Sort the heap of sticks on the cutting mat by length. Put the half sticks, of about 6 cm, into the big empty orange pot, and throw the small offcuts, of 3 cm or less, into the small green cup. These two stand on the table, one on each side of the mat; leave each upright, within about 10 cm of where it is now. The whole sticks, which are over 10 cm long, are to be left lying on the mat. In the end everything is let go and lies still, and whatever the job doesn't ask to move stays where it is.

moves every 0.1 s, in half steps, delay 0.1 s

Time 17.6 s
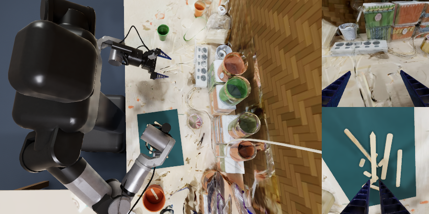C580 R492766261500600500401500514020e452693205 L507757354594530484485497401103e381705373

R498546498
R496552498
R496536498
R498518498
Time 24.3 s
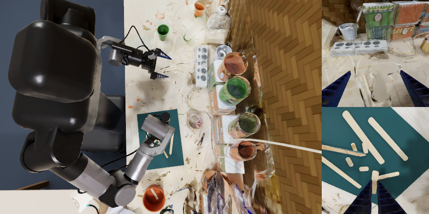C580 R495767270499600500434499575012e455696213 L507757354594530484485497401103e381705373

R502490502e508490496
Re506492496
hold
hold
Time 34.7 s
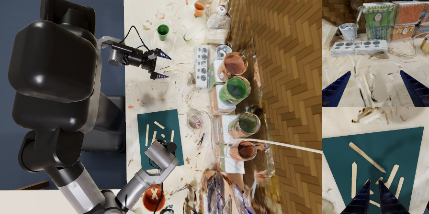C580 R493766246499600499401499512019e446689198 L507757354594530484485497401103e381705373

R484492539502582500500
R488494531502560500500
R491496520500540500500
R497498510500518500500
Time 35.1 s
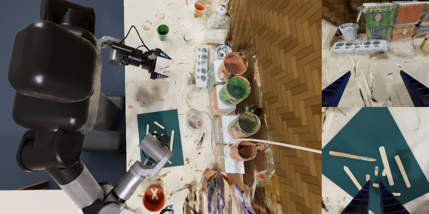C580 R490765252499600500417500556019e444695201 L507757354594530484485497401103e381705373

R498500504e502494496
Re504492494
hold
hold
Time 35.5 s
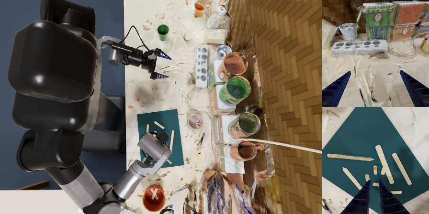C580 R490765252499600500418500557019e444695202 L507757354594530484485497401103e381705373

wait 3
R498518500
R498534500
R492548500
R494554500
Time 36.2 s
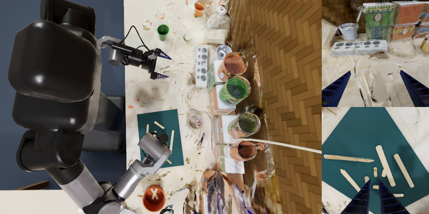C580 R490771252500600500418500557019e443696202 L507757354594530484485497401103e381705373

R494538500
R496520498
R498510500
R496508500
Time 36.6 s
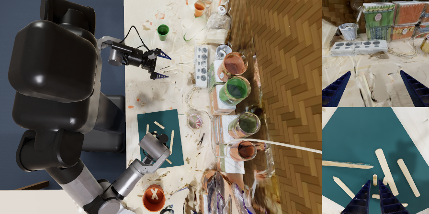C580 R490776252499600500418500557019e442698203 L507757354594530484485497401103e381705373

R498506502500500500481
R498504500500500500481
R498504500500500500491
R498502498500500500494
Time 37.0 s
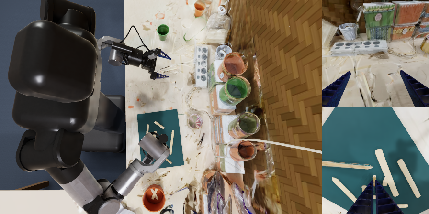C580 R490776253500600500418500557006e441698203 L507757354594530484485497401103e381705373

R498496498500500500494
R498490498500500500494
R498480500
R500476500
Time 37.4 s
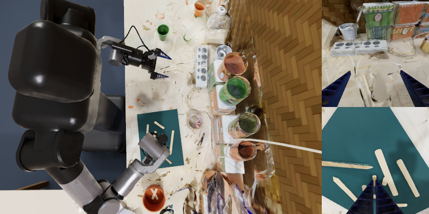C580 R489775252499600500418499557006e442697203 L507757354594530484485497401103e381705373

R502474502
R502476500
R502486502e510488491
R502496500e508490494
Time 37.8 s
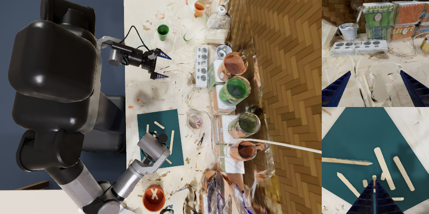C580 R490770252500600500418499558006e442696202 L507757354594530484485497401103e381705373

hold
hold
hold
R505500514500490500494
R509500526500482500494
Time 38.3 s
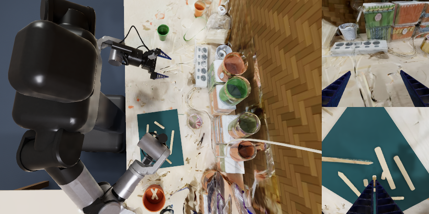C580 R490770253500600500417500555006e445695203 L507757354594530484485497401103e381705373

R521498553500468500494
R530500573500456500494
R536498586500448500494
R536500584498448500494
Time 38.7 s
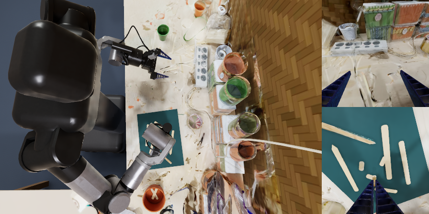C580 R495770267500600500404500528006e454696212 L507757354594530484485497401103e381705373

R536500586500448500494
R536500584500446500494
R534514570498456500494
R527528559498464500494
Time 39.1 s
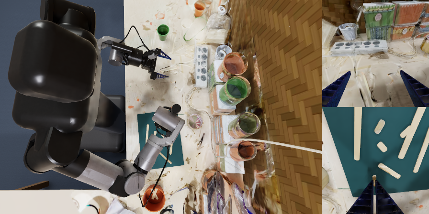C580 R503771284500600500400500491006e465695225 L507757354594530484485497401103e381705373

R513530527498482500494
R504522508
R500512498500500500514
R498506502500498500514
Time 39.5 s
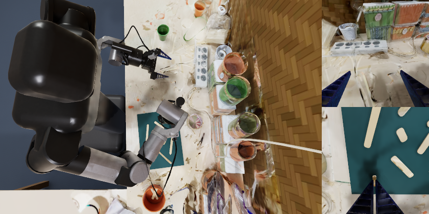C580 R504776288500600500402500483008e467694232 L507757354594530484485497401103e381705373

R498502500500500500511
hold
hold
hold
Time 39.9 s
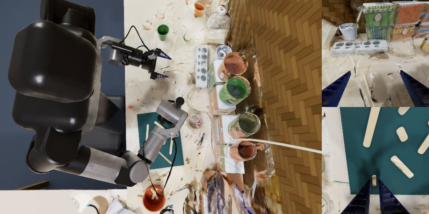C580 R504776288500600500402500482019e467694231 L507757354594530484485497401103e381705373

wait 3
R500478498
R500454496500502500500
R493452446500534500500
R483462399502564500500
R473480367500576500500
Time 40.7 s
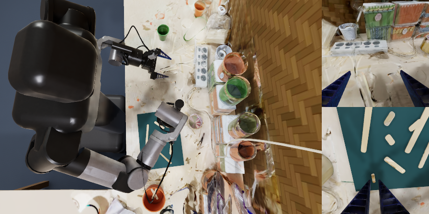C580 R503768276500600499400500508019e463693222 L507757354594530484485497401103e381705373

R472486375500576500500
R477492403500558500500
R485492435502538500500
R493496472502518500500
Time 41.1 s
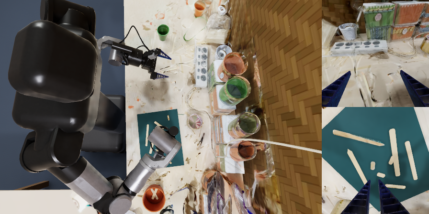C580 R498765256500600500413500549019e453693206 L507757354594530484485497401103e381705373

R498498492
R498500504
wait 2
R500518502
R500534502
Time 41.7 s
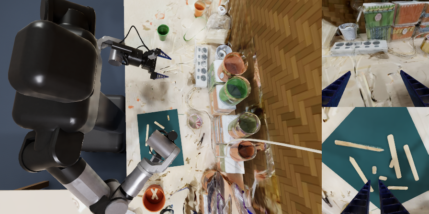C580 R498766255500600500414500551019e450694205 L507757354594530484485497401103e381705373

R496548500
R498552500
R496538500
R496520500
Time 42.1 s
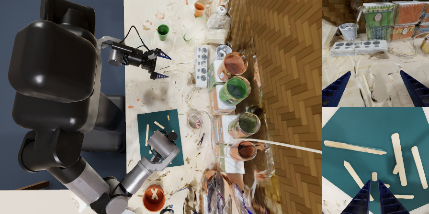C580 R498775255500600500414500551019e449696206 L507757354594530484485497401103e381705373

R500510500
R500508500
R498506500500500500481
R498504500500500500481
